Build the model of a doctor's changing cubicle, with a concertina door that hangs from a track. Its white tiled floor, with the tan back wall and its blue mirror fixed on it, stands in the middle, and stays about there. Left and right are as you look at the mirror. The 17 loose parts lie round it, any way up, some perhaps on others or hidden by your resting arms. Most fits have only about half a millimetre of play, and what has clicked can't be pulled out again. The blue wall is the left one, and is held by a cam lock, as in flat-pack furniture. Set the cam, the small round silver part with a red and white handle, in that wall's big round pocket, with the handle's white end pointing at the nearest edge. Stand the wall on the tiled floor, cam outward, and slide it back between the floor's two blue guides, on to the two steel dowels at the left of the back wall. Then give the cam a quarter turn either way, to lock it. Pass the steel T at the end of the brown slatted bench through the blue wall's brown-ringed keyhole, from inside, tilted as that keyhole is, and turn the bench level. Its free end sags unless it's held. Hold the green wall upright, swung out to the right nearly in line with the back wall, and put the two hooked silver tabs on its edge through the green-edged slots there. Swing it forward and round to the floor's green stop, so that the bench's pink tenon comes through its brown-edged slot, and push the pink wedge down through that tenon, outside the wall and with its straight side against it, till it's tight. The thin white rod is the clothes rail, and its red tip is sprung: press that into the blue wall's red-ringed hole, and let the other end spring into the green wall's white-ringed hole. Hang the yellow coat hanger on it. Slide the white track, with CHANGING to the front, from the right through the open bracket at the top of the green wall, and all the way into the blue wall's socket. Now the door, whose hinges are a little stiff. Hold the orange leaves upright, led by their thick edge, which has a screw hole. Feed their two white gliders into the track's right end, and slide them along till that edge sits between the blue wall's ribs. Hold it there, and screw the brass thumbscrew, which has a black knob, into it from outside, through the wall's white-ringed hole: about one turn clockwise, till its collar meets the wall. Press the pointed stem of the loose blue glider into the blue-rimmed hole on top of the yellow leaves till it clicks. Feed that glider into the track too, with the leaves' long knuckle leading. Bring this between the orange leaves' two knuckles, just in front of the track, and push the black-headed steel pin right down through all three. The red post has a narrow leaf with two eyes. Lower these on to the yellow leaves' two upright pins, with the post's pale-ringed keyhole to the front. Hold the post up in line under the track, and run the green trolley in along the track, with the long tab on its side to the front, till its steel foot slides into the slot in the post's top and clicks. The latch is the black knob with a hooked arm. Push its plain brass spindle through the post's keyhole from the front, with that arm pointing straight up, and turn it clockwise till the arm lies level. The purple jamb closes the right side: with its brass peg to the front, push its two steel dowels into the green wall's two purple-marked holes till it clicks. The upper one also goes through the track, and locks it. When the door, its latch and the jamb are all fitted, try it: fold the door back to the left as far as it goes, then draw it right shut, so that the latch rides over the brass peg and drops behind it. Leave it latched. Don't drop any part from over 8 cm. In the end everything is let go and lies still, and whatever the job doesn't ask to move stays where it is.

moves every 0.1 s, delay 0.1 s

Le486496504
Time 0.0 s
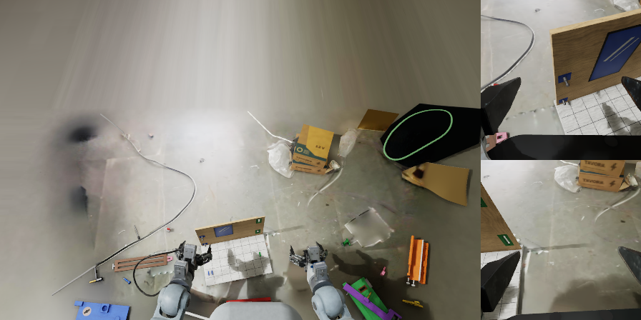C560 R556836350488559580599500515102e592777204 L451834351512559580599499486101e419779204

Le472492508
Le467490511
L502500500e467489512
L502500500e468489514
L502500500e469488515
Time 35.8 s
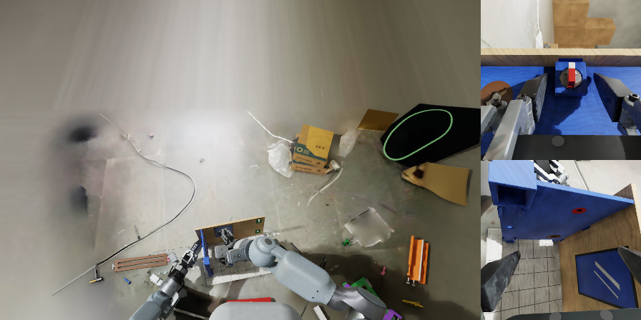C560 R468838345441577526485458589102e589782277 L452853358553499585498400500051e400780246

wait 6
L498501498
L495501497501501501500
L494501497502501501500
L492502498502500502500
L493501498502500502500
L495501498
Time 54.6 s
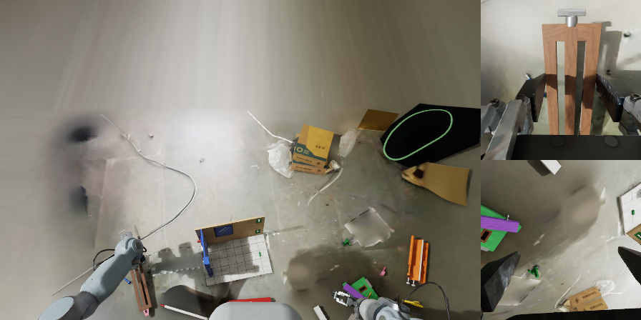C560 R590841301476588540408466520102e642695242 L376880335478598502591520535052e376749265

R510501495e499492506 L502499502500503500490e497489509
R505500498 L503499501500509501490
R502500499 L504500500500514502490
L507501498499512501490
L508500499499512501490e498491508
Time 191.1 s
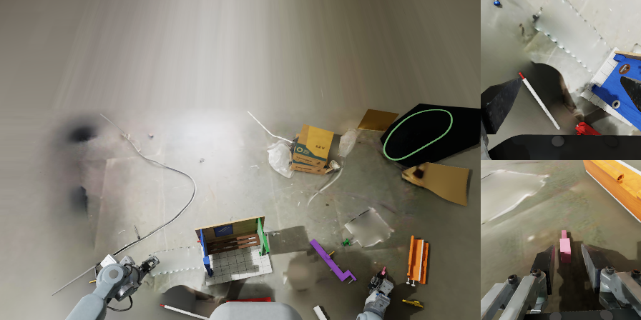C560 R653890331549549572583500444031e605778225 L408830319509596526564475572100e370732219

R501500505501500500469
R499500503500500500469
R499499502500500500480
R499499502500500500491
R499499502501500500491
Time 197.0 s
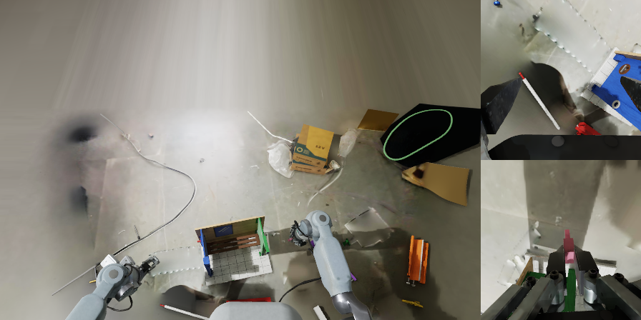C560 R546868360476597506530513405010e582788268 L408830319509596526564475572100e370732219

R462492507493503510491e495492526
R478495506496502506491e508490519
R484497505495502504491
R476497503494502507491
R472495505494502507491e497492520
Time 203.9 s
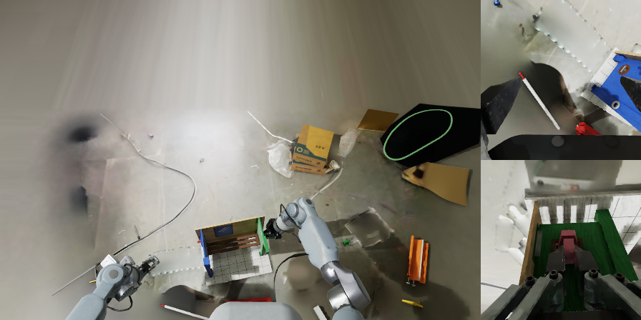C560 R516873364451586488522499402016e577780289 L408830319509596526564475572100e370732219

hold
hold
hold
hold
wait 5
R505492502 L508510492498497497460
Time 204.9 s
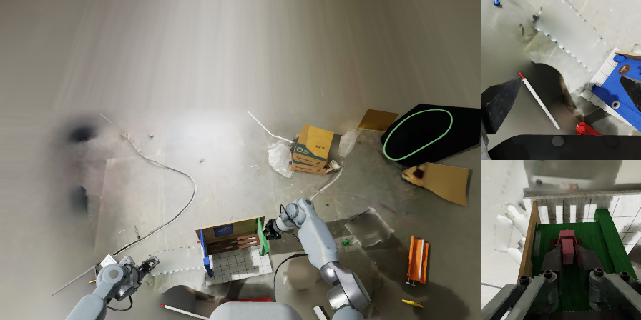C560 R516873364451586489522500402017e577780289 L408830319509596526564475572100e370732219

R510484503 L516521485495495493460
R511479504 L520527480494495492460
R509478505 L518527481494495493478
R509479504 L520526480494495492490
R510478504 L519526481494495492500
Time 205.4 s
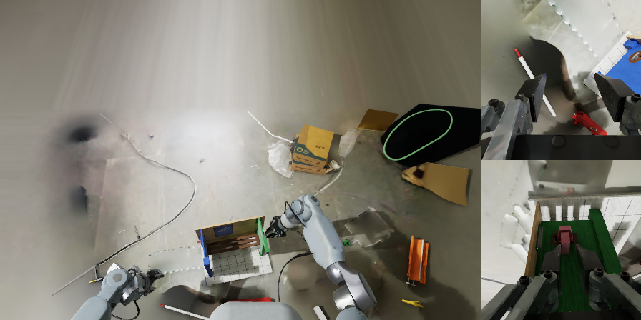C560 R521865364451587488522499402017e583779286 L417842310520596518555474580051e371735219

R517483498504502500540 L519527482493495493500
R523489491508504500540 L519527482493495493500
R526493484509504500540 L519526482493495493500
R526491482509504499540 L519526483493495493500
R527487483509504499540 L519525483493495493500e514526496
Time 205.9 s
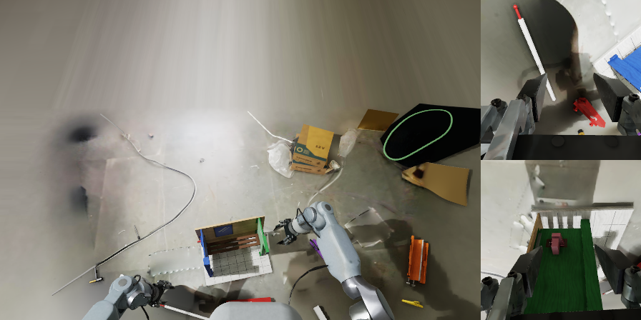C560 R533859360452588502516510402071e594780274 L427855301531595508544478587050e374743219

R529487482508503498530 L519525483492495494500e516527495
R519491488505502499515 L513517489495496496500
R517491489505502499505 L512516491495497496500
R523489487506503498500e515497467 L516520487494496495500
R531488482507504497500e518495460 L520525482492495494500
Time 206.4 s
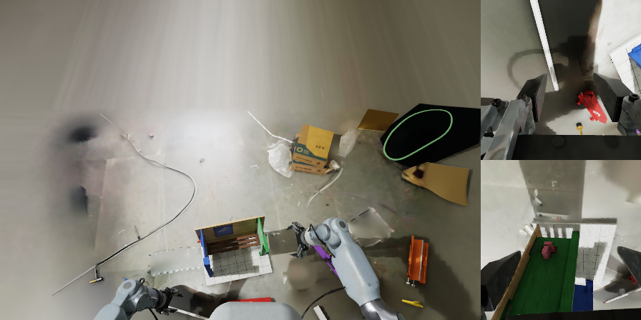C560 R546855353457589513512521403101e606778257 L435865294539592501536484592050e380753217

R519490488505503499500 L513518487495497496500e516519495
R520490487504502499500 L511517489495497496500e517520494
R524488486505503498500 L515520488494495494500
R531488482506504497500 L518524484492494494500
R518491488504502498500e503497472 L512517488495497496500
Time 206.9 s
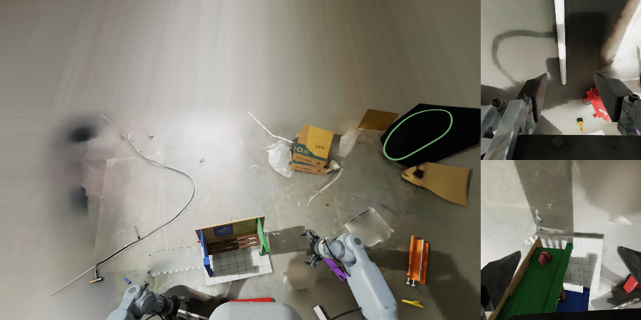C560 R558850345461589525508530405101e613774241 L443875287547588494527492596050e388762215

R519490487503502498500e500498472 L504507496
R523486486505504498500 Le510508495
R531486483506504497500 Le512509493
R520491487504502498500
R519491487503502498500e500493475
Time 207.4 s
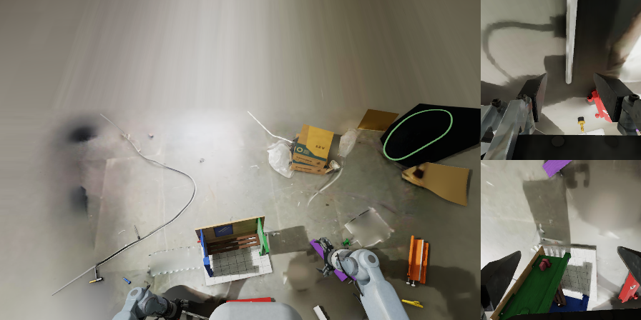C560 R570845338467589533505536407101e616768225 L444877286549587493526493596050e392766214

R524487485504503497500e499491468
R530486483505504496500
R520490488503503497500 Le508505496
R520490487503503497500 Le510506495
R525487486505503497500
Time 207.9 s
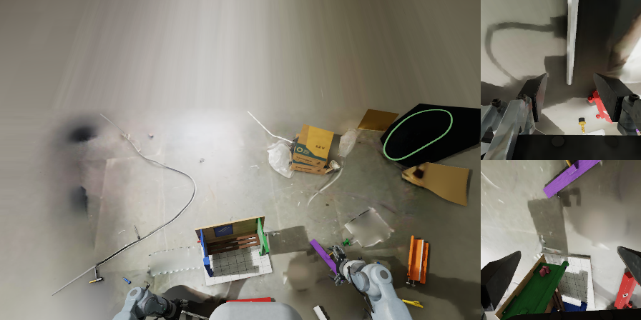C560 R580839331474588540503542409101e616762212 L444877285549587492527493596050e393767213

R529487482504504496500
R522491487503503497500e491493475
R517492490503502498500e489496478
R516492490503503498500 Le506504497
R515492491502503498500 Le507505497
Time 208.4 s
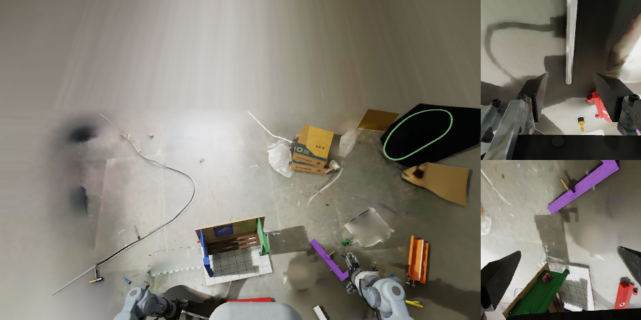C560 R591835325481586546501547412101e614757200 L444877285549587492527493596050e395768212

R511493492502502499500
R510494495
R508496495501501499500
R507496497501501499500
R506497497501501499500
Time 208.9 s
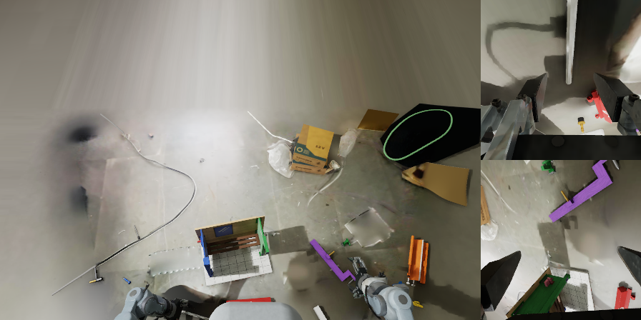C560 R595832321483586549500549413101e612754194 L444877286549587493527493596050e396769211

R507496497501501499500
R507496496502501499500 Le505503498
R505497498 Le506503498
R502499499
hold
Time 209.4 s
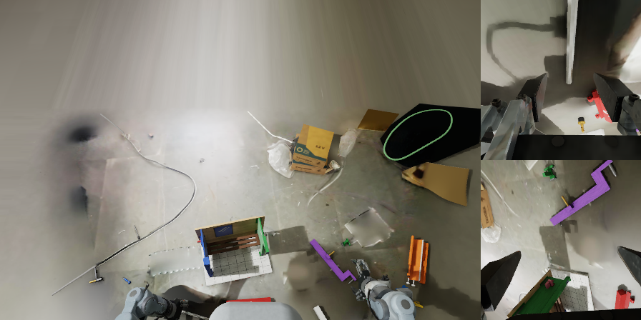C560 R598831320485585550500551414101e610753192 L444877286549587493527493596050e398770211

hold
hold
L506510499500499501479
L512518499499499501479
L512514500499500500485
L508512502
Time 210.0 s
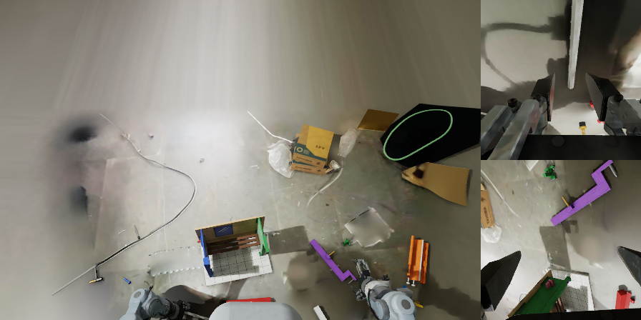C560 R598831320485585550500551414101e610753192 L447882285548587492526495596030e400772211

L508513502
L510512500
L508510501
L505508502
L506507501
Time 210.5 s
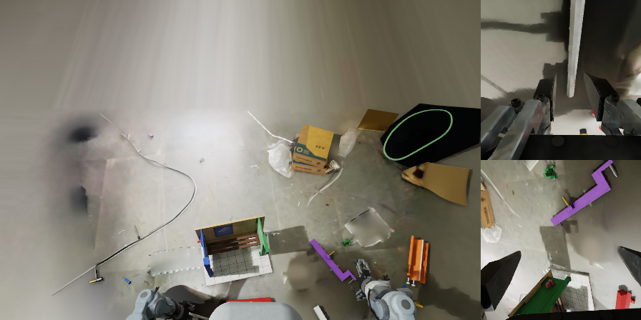C560 R598831320485585550500551414101e610753192 L450887285548588492526495596030e403775213

L505507501
L504504501
L503503501
L503504501
L503504501e497499503
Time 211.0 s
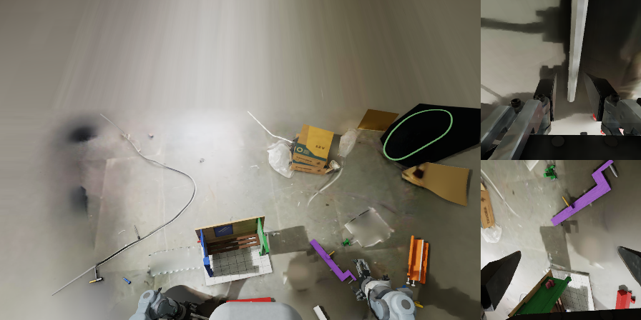C560 R598831320485585550500551414101e610753192 L451890284548588492526495596030e404776214

L503504501e496499503
L501502501500499500470
L500502501500499500470
L500501502500499500480
L500500501500499500491
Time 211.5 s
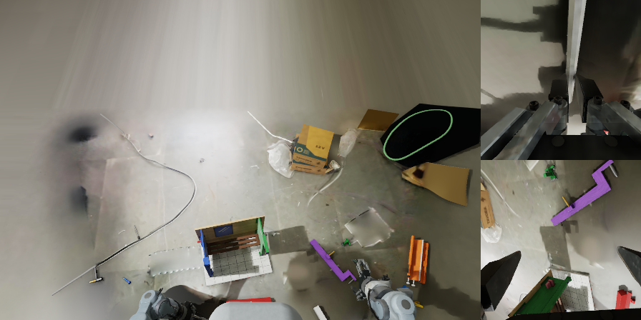C560 R598831320485585550500551414101e610753192 L452890284548587492527494596009e403776214

L500500501500499500491
L500500501500500500491
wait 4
L501487501
L501473501
L507466508503498501491
L514467515504496502491
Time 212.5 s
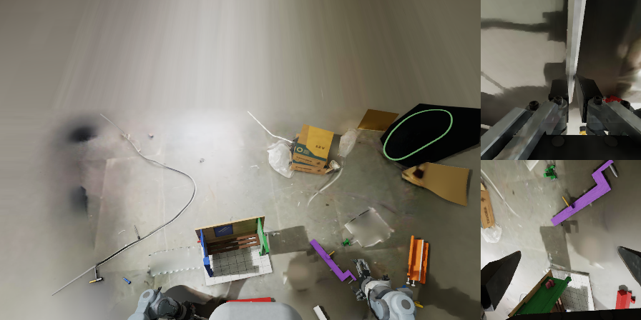C560 R598831320485585550500551414101e610753192 L452883285547588493525494597009e402774212

L518470515504497501491
R489501500502497499500 L519471517505497500491
R477502501505493497500 L518472518505497500491
R468504500506490497500 L520471519505497500491
R476504498503493499500 L514479514503498500491
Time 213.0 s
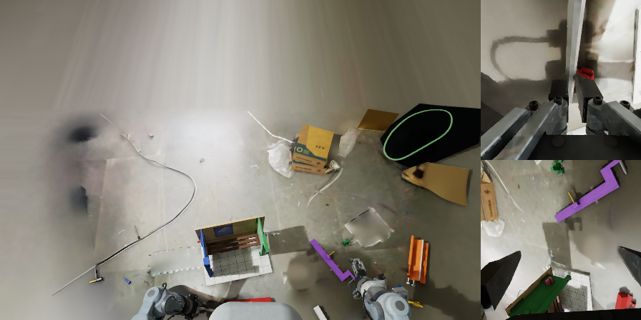C560 R592831322484582555509556418101e609753191 L461869293546589502519488597009e403774209

R478504498503493498500 L515479514503497500491
R474504499506491497500 L517476518504495501491
R467505498506490498500 L522470521506495500491
R477505496503493499500 L516477515504498500491e501502501
R478503497503493498500 L515478513504497500491e501502503
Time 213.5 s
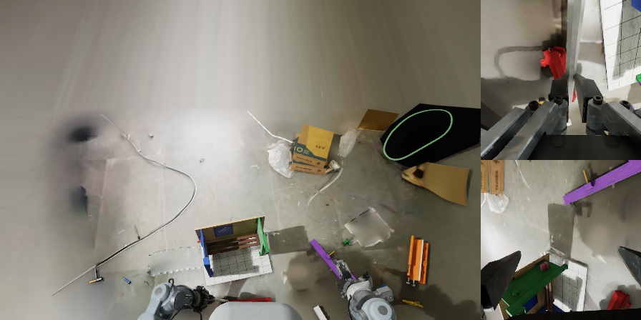C560 R580832323480578559522562425101e608753190 L469859300545589510512482598009e407775208

R475503499505492497500e494503497 L517475517504496501491
R468504498506490498500e494504497 L523470519505495500491
R477503499504493499500 L517478514504497500491
R478503499504493499500 L516478513504497500491
R474502500506492498500 L517474516505496500491
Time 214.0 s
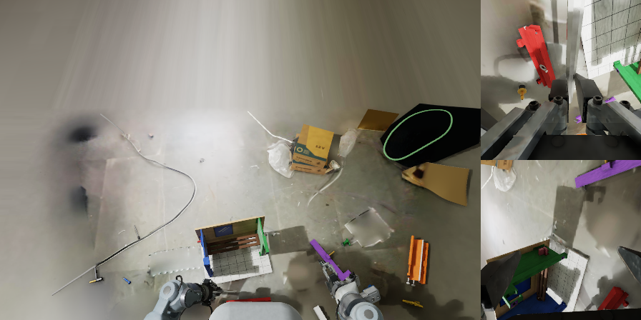C560 R569833323475573563535568435101e607754189 L475849307542589519505477597009e409778210

R470504498506491498500 L522468518506496499491e503506509
R479503498504493498500 L515477512504497500491e498504510
R480504498504493498500 L514477514504498500491
R476504499505492498500 L517474517505497499491
R471505497505490498500 L520469520506496499491
